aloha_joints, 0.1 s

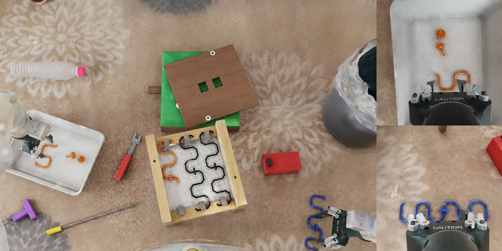R joints -28 33 -70 65 24 14 -20, 252 -347 12, 8 41 -91, 98 -19 0, 68. L joints 3 -62 116 -20 -36 -29 33, 456 455 21, -3 -6 -100, -95 30 1, 48. Camera 106 14 1238, 34 1 -94, 4 -100 0
[0.059, -1.076, 2.019, -0.351, -0.628, -0.509, 0.572, 0.48, -0.492, 0.571, -1.218, 1.129, 0.413, 0.237, -0.343, 0.68]

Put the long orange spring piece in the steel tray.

[0.049, -1.071, 2.021, -0.367, -0.626, -0.504, 0.571, 0.49, -0.492, 0.571, -1.218, 1.129, 0.413, 0.237, -0.343, 0.49]
